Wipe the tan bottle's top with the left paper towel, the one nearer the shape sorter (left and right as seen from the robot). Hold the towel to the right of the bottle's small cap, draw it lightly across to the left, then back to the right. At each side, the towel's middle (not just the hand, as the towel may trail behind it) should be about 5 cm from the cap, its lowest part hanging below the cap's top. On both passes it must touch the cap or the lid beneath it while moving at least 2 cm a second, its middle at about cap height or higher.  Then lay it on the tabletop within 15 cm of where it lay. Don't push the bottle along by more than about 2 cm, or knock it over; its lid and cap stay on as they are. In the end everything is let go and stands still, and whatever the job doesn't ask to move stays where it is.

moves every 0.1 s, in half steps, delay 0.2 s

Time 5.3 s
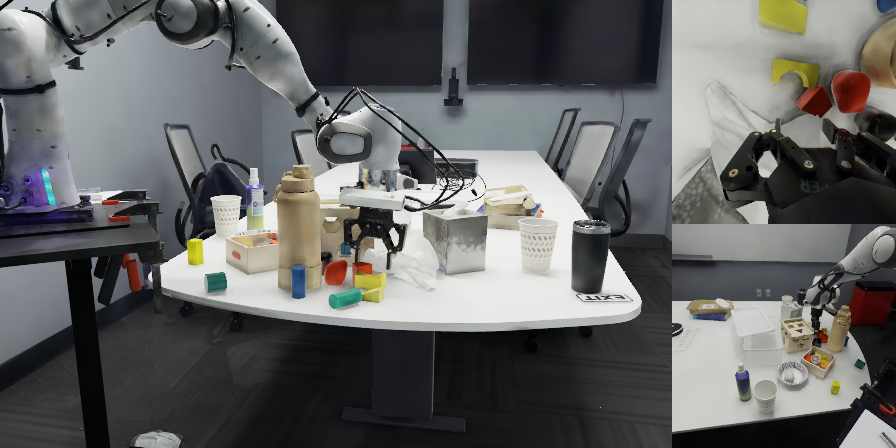C512 R519600580494600500405494530068e425466575

R504514499
R504508499
R504504499
R503500500
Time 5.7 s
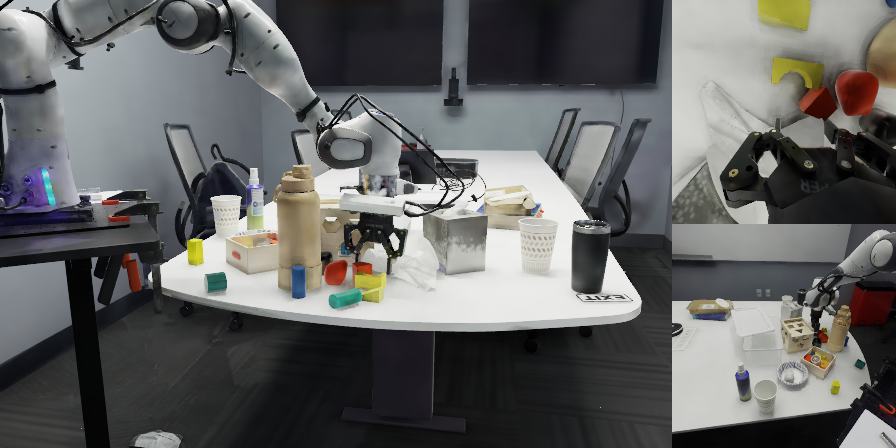C512 R519602579494600500405494530068e426469575

hold
hold
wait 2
R500500500500500500460
R500500500500500500460
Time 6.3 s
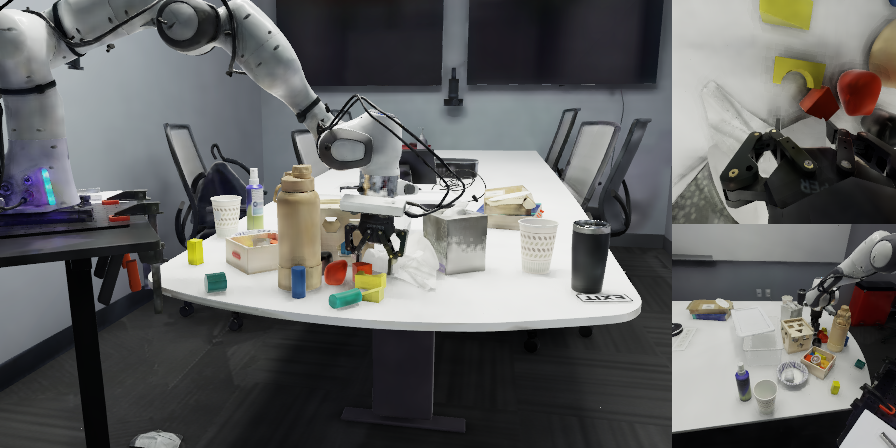C512 R520603579494600500405494530068e426469575

R500500500500500500460
R500500500500500500460
R500500500500500500460
R500500500500500500467
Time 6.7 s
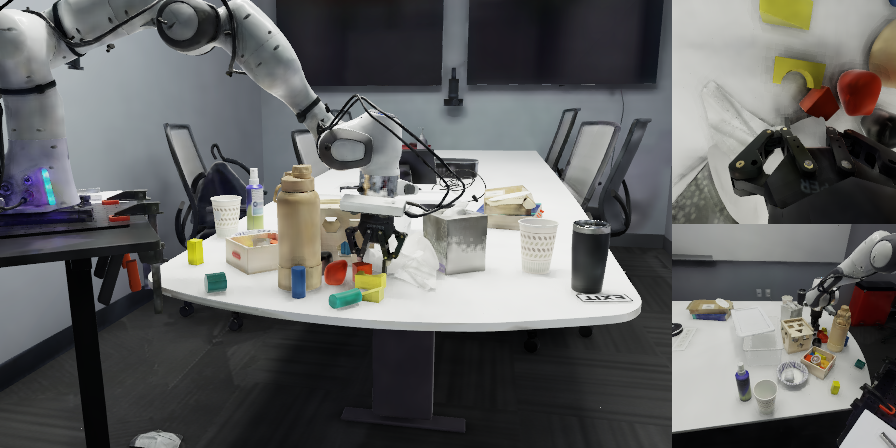C512 R520603579494600500405494530038e426469575

R500500500500500500474
R500500500500500500475
R500500500500500500475
hold
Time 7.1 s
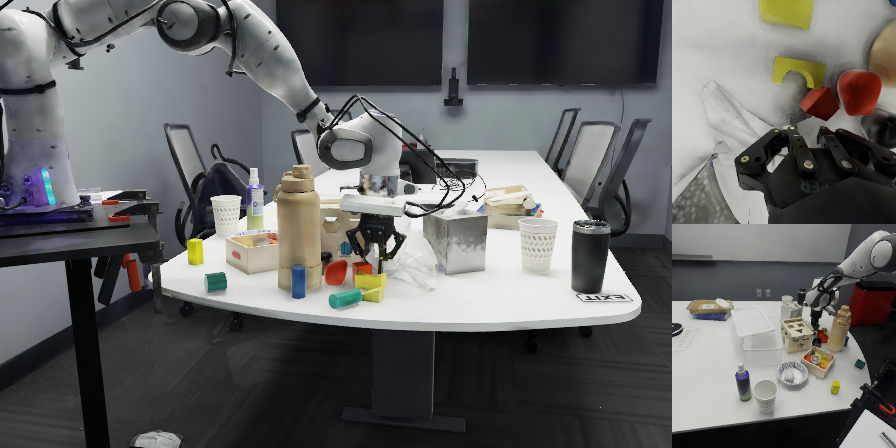C512 R520603579494600500405494530025e426469575

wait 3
R500488500
R501474502
R498452501
R497430502
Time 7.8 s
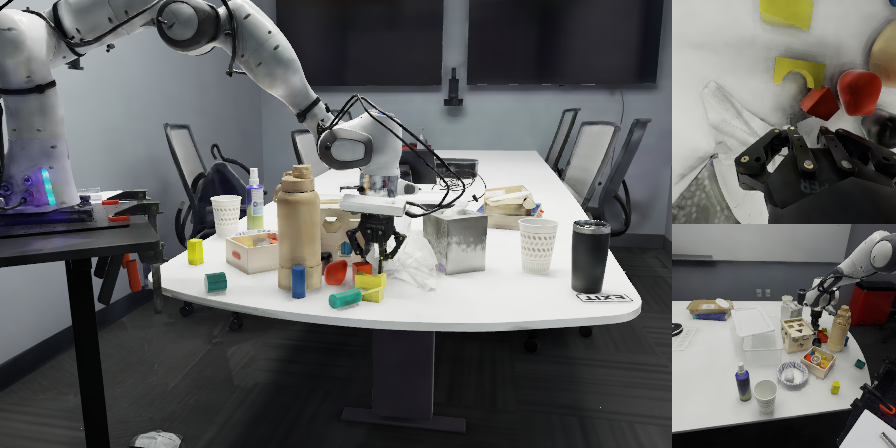C512 R520602579494600500405495531025e426469575

R491414502
R483404501
R472398500499500506490
R465394497499500508490
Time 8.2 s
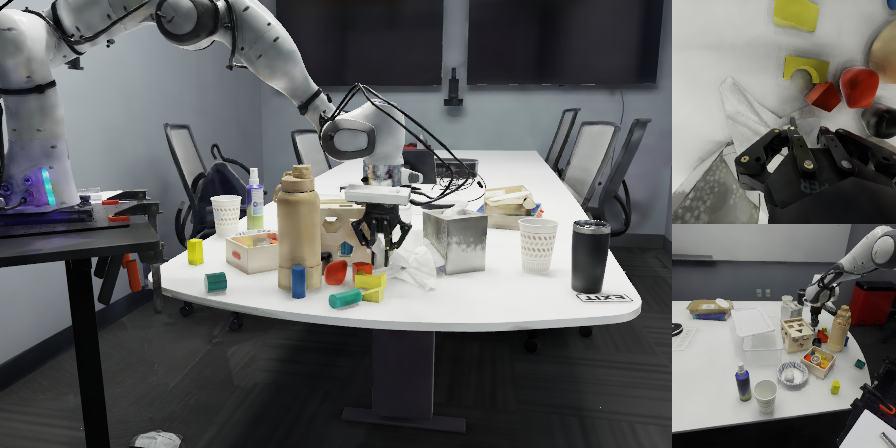C512 R524596580497600500405497530025e425465575

R459378497499500508490
R458362495499500508490
R455346495499500508490
R454334493499500508490
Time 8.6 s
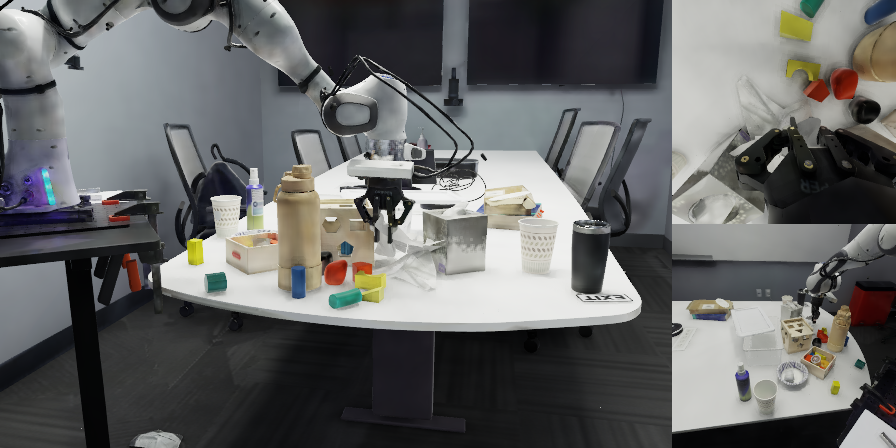C512 R525582579498600500405498530025e423456575

R451330493499500508490
R451330493501500507490
R444334488501500507490
R438340483501500507490
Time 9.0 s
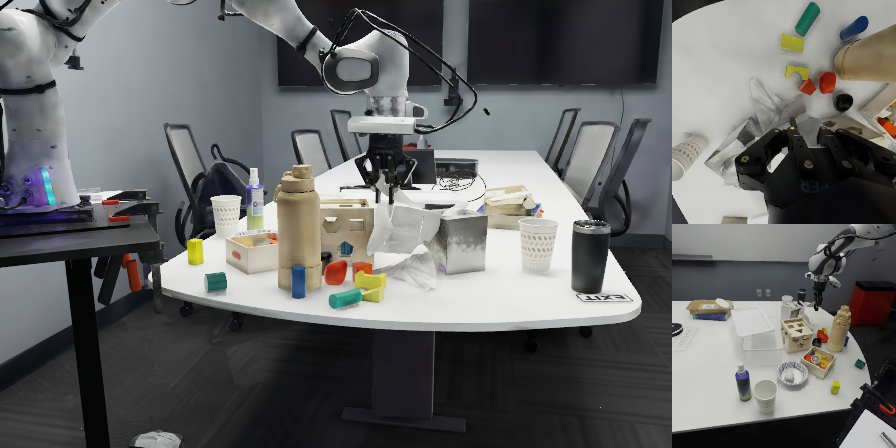C512 R525559579498600500405498531025e418442575

R422354472501504507490
R410366464501510507490
R400392457502524506490
R393412455502536506490
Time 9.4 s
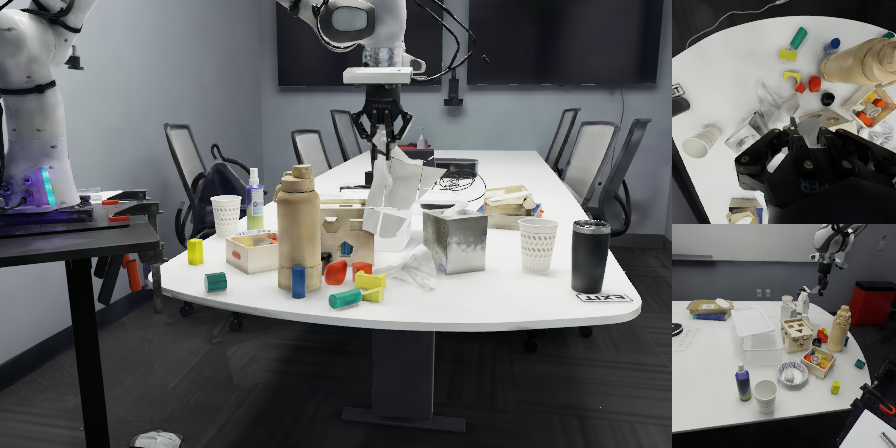C512 R523536576498600499405498532025e411429574

R386434452501546504490
R380448452501548504490
R397464467502538503490
R399472465501538502490
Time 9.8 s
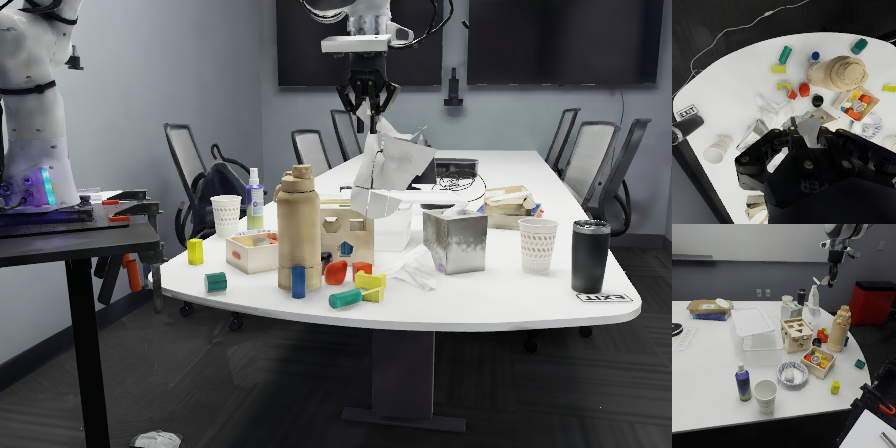C512 R514523568497600499411498546025e402418572

R399478463502540499490
R406482465502536499490
R401482461500538497490
R398482458500540497490
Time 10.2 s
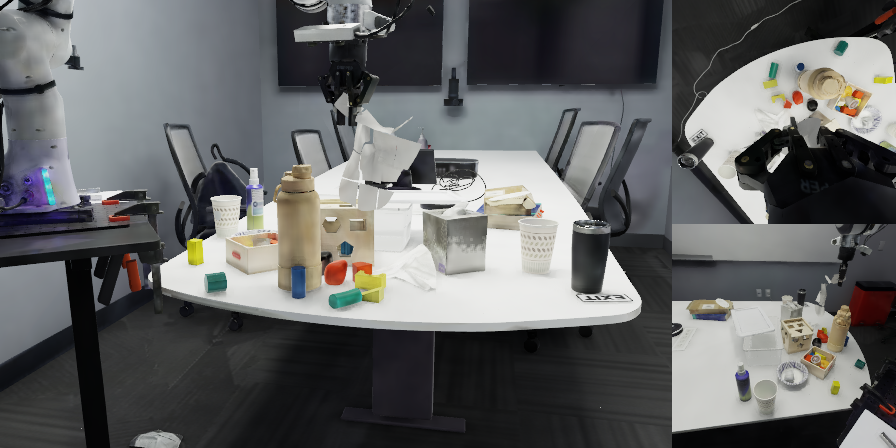C512 R503519561497600500421497562025e393411571

R406484465500536497490
R403482464500536497490
R407484466500536497490
R411484468500534497490
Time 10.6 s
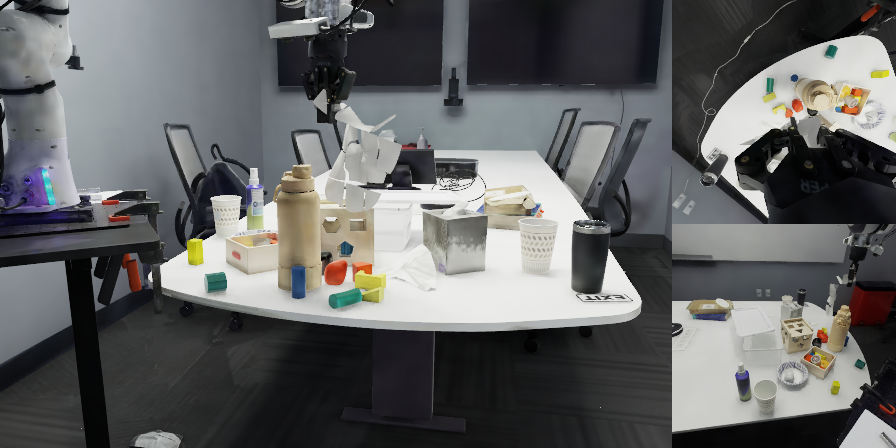C512 R494517554498600500433498574025e385405569

R430488482500524497490
R438490486500520497490
R443492489499518498490
R444494488499518498490
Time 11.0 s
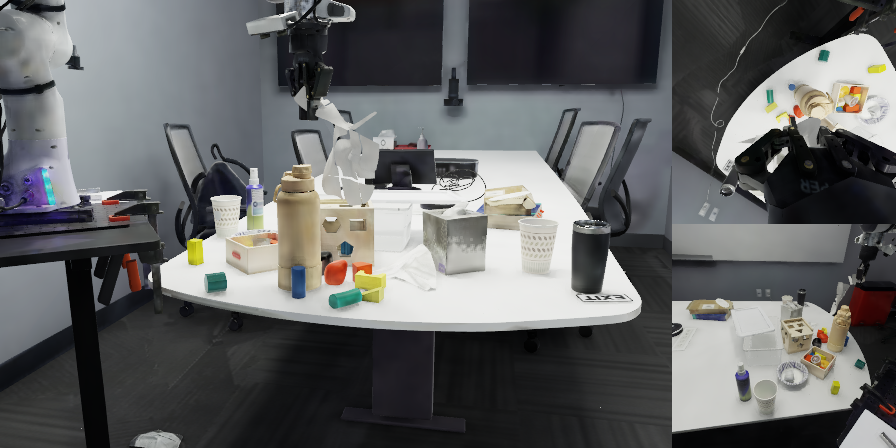C512 R485515549499600501445499583025e378402568

R449494487499516498490
R453494489499514498490
R456494489497512500490
R457494491497512500490
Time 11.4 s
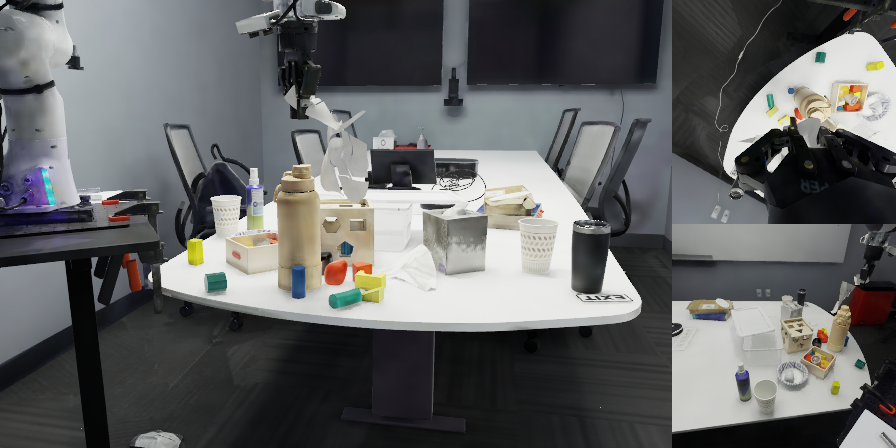C512 R481515546499600501451499587025e374400568

R459494489497512500490
R459494489497512500490
R463494491497508500490
R468496495497506500490
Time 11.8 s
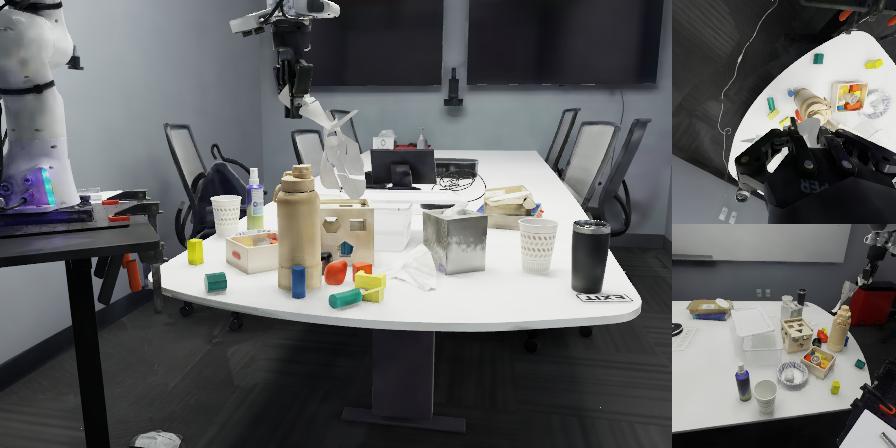C512 R478514545500600502455498589025e372399567

R473496498
R474498500
R474498500
R474498500
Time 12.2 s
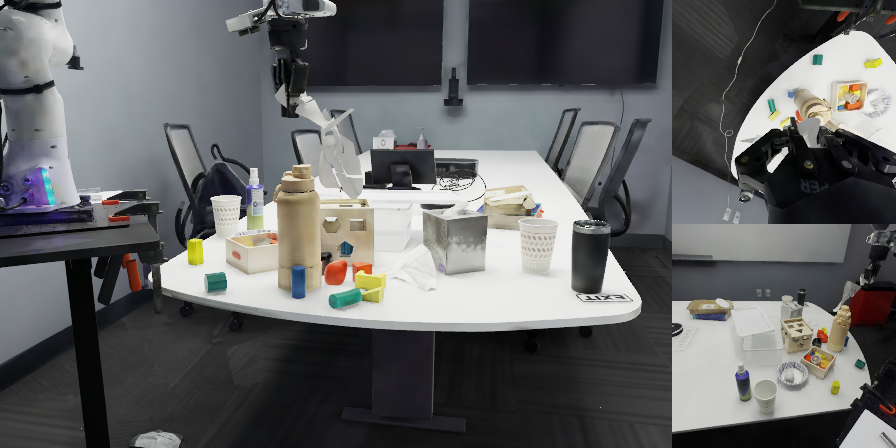C512 R477514544500600502457498590025e371399567

R479496499
R484496500
R492496499
hold
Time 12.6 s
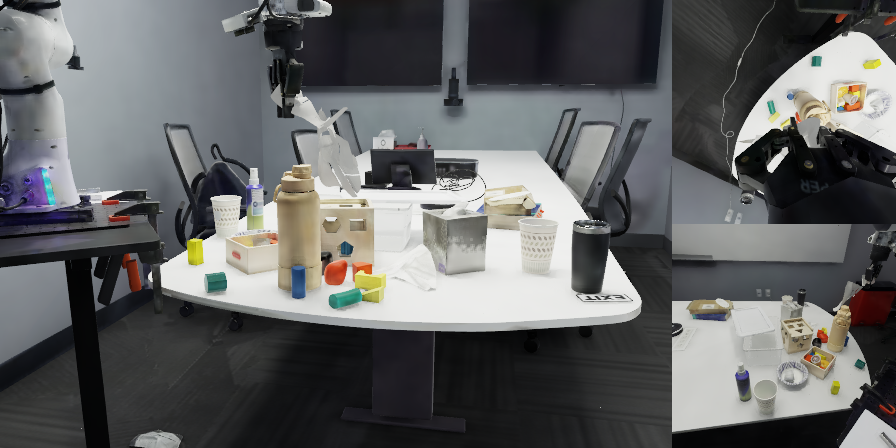C512 R475514544500600501458499591025e369398567

hold
R504504499
R504504499
R504504499
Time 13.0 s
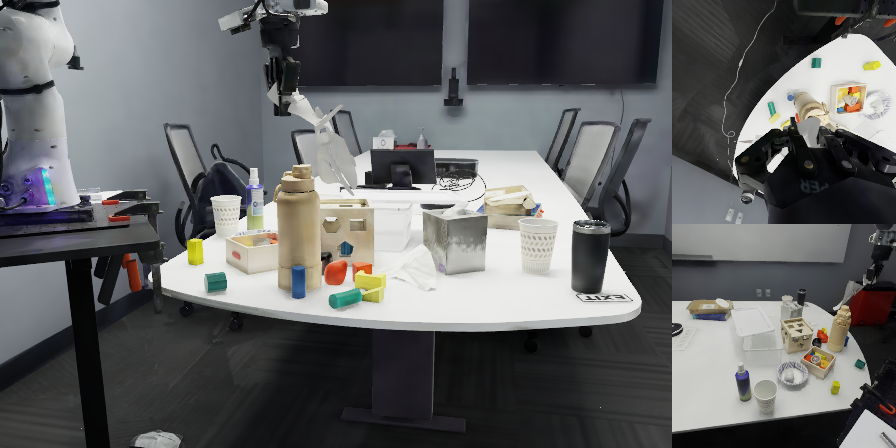C512 R474513544500600501458500591025e367398567

R504504499
R504504499
R504504499
R504504499
R504502499
R504500499
R504500499
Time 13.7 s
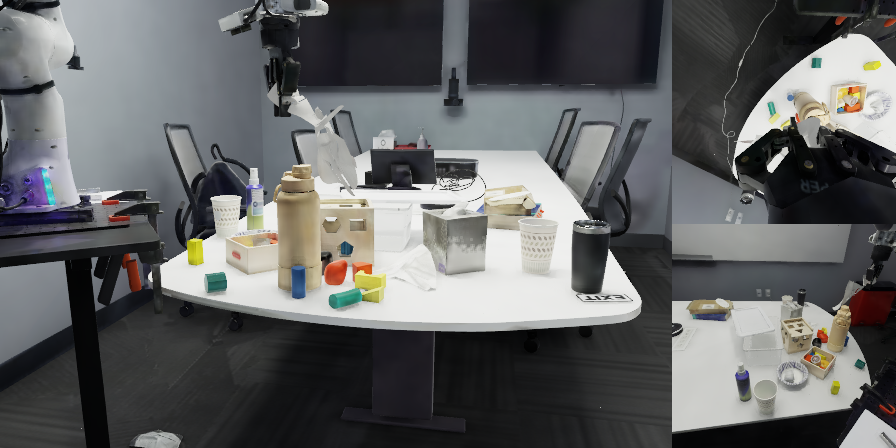C512 R474514544500600501458500591025e367398567

R504498499
R504498499
R504498499
hold
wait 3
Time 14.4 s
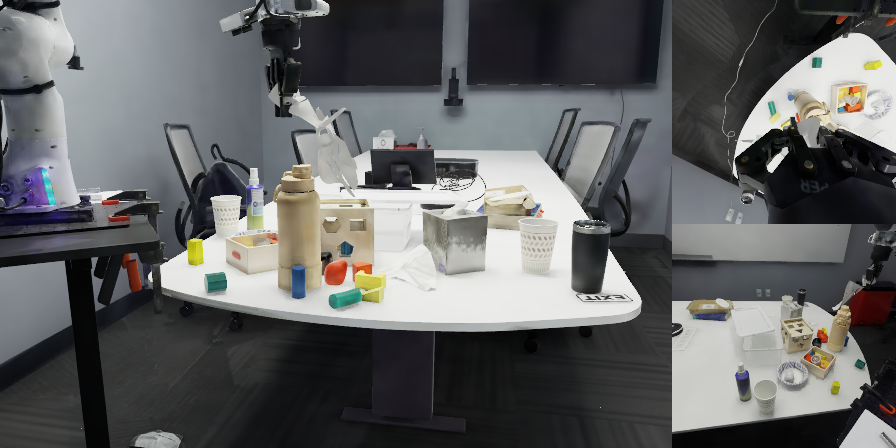C512 R474514544500600500458500591025e368398567

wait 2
R489494506
R482490509
R470478526
R457466542
R440456560
R429452574
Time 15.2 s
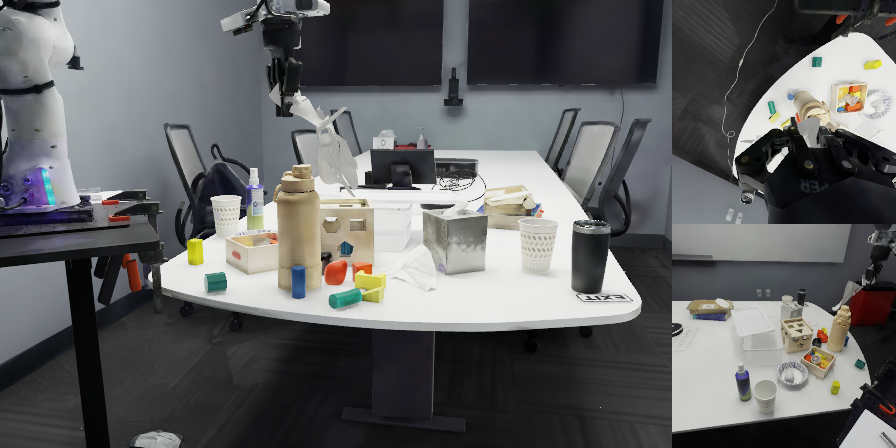C512 R474513545500600500458500591025e367398567

R433462560
R432476569
R431488575
R440496563
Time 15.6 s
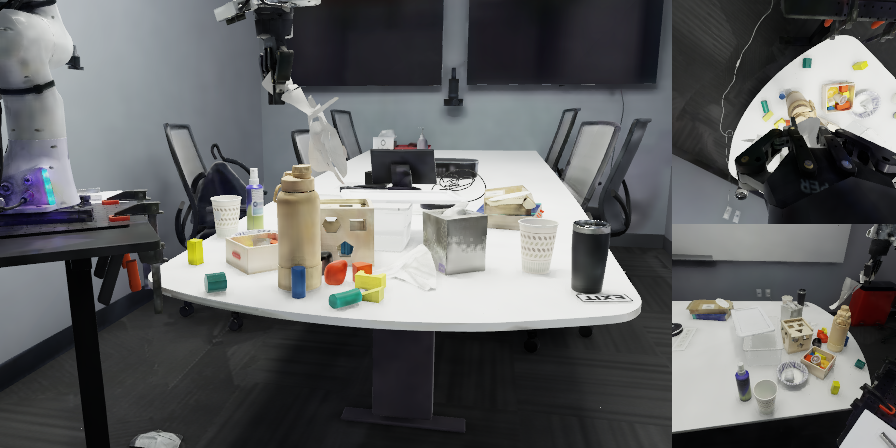C512 R470507554500600500458500591025e360396569

R443508563
R446516558
R451520554
R463514540
